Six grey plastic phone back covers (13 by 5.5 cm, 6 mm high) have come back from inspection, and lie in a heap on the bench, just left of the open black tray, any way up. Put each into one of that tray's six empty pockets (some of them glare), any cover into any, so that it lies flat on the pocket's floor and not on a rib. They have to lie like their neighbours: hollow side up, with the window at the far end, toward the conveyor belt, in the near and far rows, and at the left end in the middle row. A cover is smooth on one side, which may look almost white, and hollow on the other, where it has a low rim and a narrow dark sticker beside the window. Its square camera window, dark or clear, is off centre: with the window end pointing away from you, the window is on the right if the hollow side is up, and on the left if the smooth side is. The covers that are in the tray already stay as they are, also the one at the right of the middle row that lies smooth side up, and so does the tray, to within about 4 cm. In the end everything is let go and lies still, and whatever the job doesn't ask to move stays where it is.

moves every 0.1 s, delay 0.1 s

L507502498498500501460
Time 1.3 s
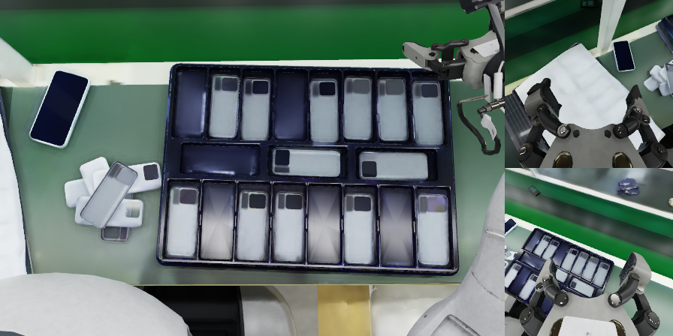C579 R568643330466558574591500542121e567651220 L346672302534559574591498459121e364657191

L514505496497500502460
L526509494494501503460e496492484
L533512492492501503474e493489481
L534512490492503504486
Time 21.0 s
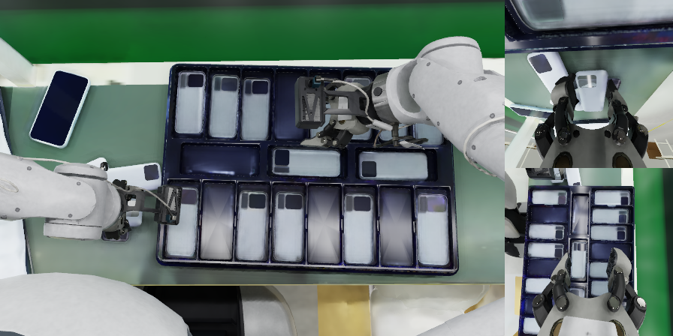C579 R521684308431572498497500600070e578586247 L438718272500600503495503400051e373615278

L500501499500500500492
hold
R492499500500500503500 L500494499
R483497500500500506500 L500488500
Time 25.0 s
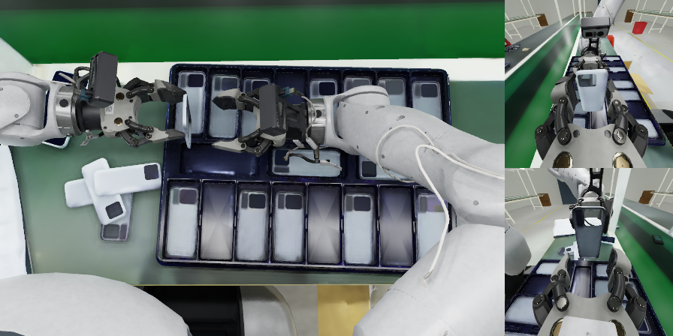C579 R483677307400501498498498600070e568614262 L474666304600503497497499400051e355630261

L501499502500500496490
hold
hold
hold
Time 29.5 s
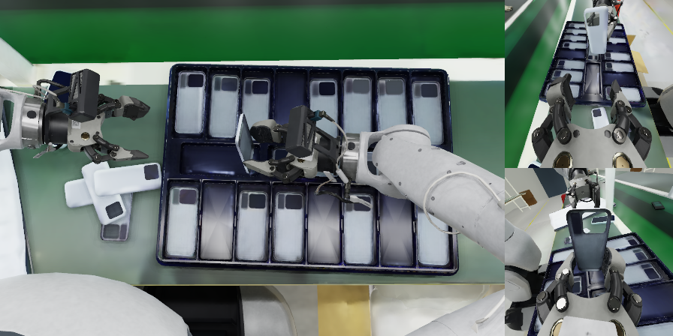C579 R501684296403521513517519597052e582608240 L456678299592539498501493400065e343622254

R533504487493509493490 L492510495499500513500
R534505486493510493490 L492512495499499514500
R531505487493509494490 L494509495499500512500
R530505488493509493490 L494511495498500513500
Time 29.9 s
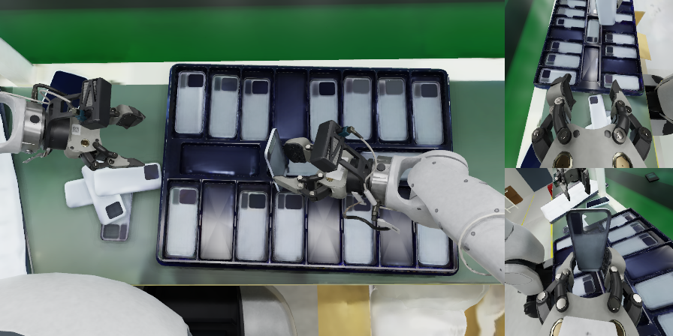C579 R514687290408532521530527591052e587606224 L453683297583555498503491400065e342619255

R532505487492509492490 L493512495498499515500
R527503489494508494490 L496509495498500512500
R528503490494509493490 L496509495498501513500
R530505487491510491490 L494512495498500516500e508502508
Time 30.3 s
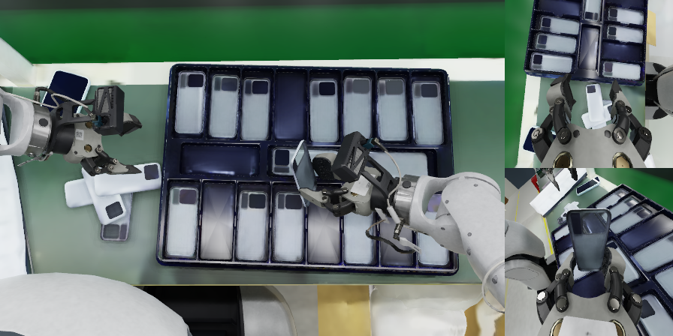C579 R526691284415546526543533584052e588605209 L449688295570571497507489401065e344617257

R524503491494508494490e498494474 L497508496499500511500e506503506
R524504490494508494490e497491479 L498508496498500511500
R529509484490510491490 L494513495498500517500
R521506487493508493490 L498507497499500511500
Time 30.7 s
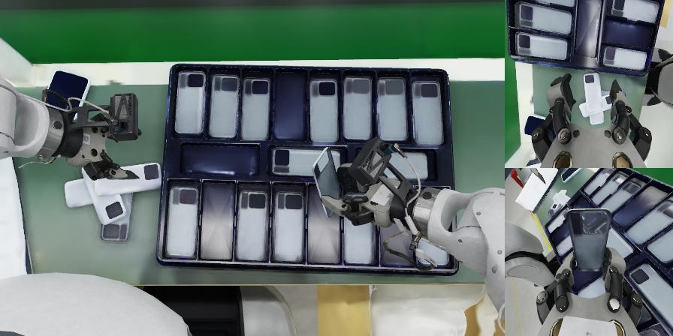C579 R537693279424558530557536574052e587604198 L447693293553585495510488401065e348618261

R520504490494508493490 L499507497498500511500
R525507488491509491490 L495513497498499517500
R530509485489511489490 L497513497498500519500
R528508485489512489490e496486486 L497512497497500519500
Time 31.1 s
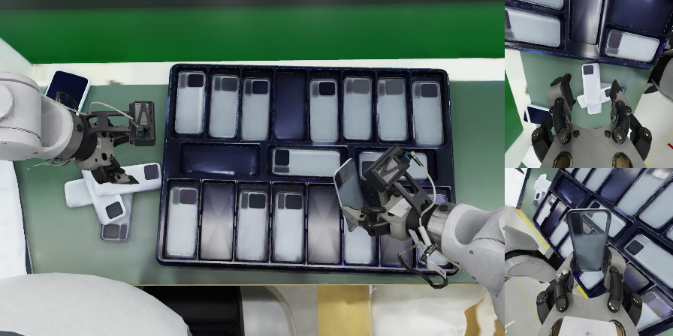C579 R547696275436571531570536561052e585601191 L445697292534594493514488402065e355618267

R525507486489512489490e496486490 L497511499497500520500e533505519
R524509485488511488490 L498511499497500520500e536504520
R522508487488511489490 L500509499497499518500
R520507489489511489490 L499508500498500518500
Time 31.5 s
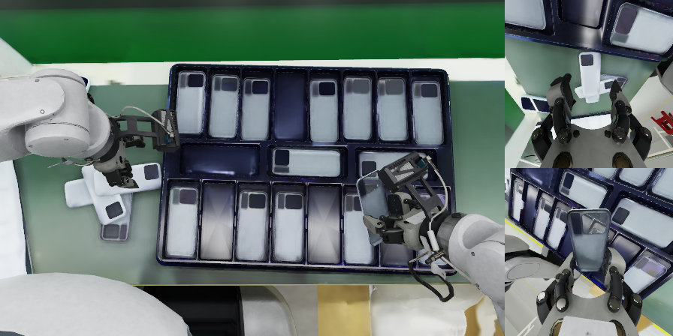C579 R558699269454585527585532542052e584597187 L444702291506599489519488402065e368618274

R517506490489511489490 L500505501499500513500
R514506491490510490490 L501503501499500508500e523484513
R508503495494506494490 L500501502500500505500e515479511
R506503496494505494490 L499499505502501503500
